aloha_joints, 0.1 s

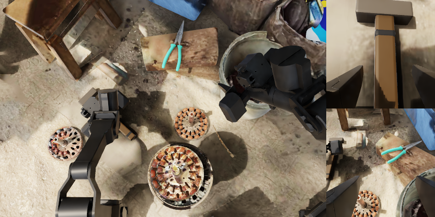R joints 36 95 112 -55 -9 -6, 348 -26 359, 54 58 -61, 73 -68 -1, 57. L joints 1 94 46 -11 -23 -44, 362 381 43, 47 40 -79, 75 -65 11, 51. Camera 75 86 980, 30 8 -95, 2 -100 -8
[0.010, 1.642, 0.806, -0.201, -0.408, -0.765, 0.59, 0.628, 1.663, 1.952, -0.959, -0.161, -0.109, 0.66]

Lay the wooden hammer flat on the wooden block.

[0.014, 1.687, 0.784, -0.132, -0.402, -0.756, 0.57, 0.628, 1.663, 1.952, -0.959, -0.161, -0.109, 0.67]
